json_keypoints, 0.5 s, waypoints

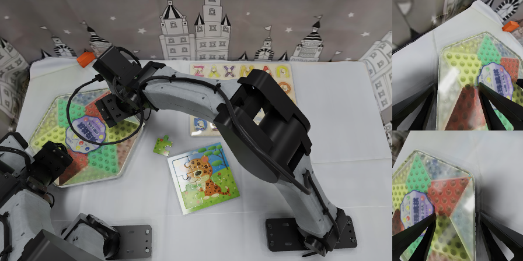R 320 220 29, 16 49 -85, 59 -74 -32, 76. L 196 375 34, 63 17 -76, 57 -76 30, 76. Camera 10 38 684, 35 -3 -94, -4 -100 1
{"right": {"points": [300.7, 160.3, 131.7, 291.6, 254.9, 44.3, 348.4, 184.2, 14.0]}, "left": {"points": [120.6, 354.2, 125.6, 223.5, 338.3, 49.0, 168.3, 411.3, 19.9]}}

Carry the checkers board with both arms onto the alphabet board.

{"right": {"points": [300.6, 161.1, 135.5, 292.4, 255.7, 48.3, 348.7, 185.9, 18.5]}, "left": {"points": [121.3, 353.4, 126.5, 224.0, 338.2, 49.9, 169.7, 410.4, 21.3]}}
